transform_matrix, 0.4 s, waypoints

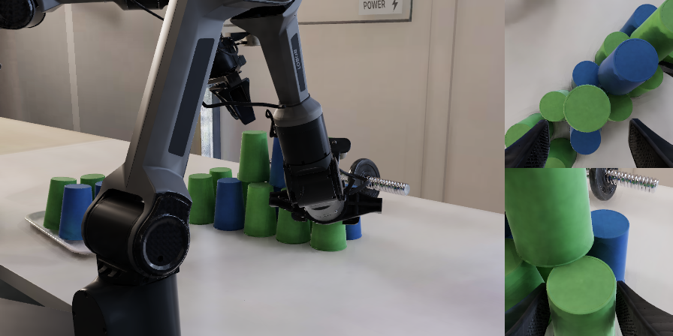R 429 -214 60, 78 45 -44, 50 -87 0, 49. L 413 -39 202, 37 -24 -90, -54 -84 1, 59. Camera -298 -728 321, 71 67 -21, 68 -73 0
right matrix: 0.378 0.495 0.782 0.429 0.215 -0.869 0.446 -0.214 0.900 0.000 -0.435 0.060; gripper: 0.049
left matrix: 0.754 -0.545 0.367 0.413 -0.487 -0.839 -0.244 -0.039 0.440 0.005 -0.898 0.202; gripper: 0.059

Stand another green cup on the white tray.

right matrix: 0.377 0.495 0.783 0.429 0.214 -0.869 0.446 -0.214 0.901 -0.001 -0.434 0.060; gripper: 0.045
left matrix: 0.754 -0.541 0.372 0.432 -0.482 -0.841 -0.246 -0.050 0.446 0.006 -0.895 0.158; gripper: 0.060
